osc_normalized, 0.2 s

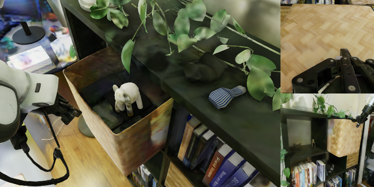R 399 109 392, 50 0 -86, 4 100 2, 1. Camera 300 -300 906, 43 50 -75, 75 -66 0

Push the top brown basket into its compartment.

[0.007, 0.002, -0.022, 0.000, 0.000, 0.000, 0.99]
